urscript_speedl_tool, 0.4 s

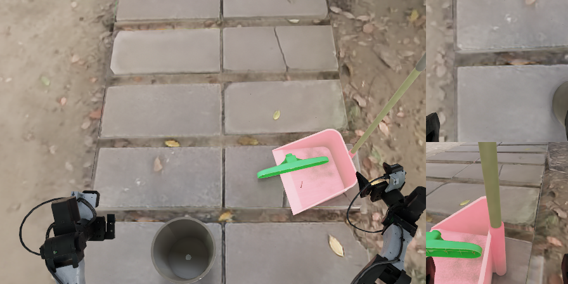R 500 1198 463, -34 24 91, 94 5 33, 98. L -356 1099 279, 1 88 48, 100 -1 -1, 98. Camera 1420, -2 90 43, 100 2 0

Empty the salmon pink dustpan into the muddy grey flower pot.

speedl(in_tool([0.000, 0.005, -0.001, -0.02, 0.02, 0.00]), a=5) # right
rq_move(0) # right
speedl(in_tool([0.000, 0.000, 0.000, 0.00, 0.00, 0.00]), a=5) # left
rq_move(0) # left
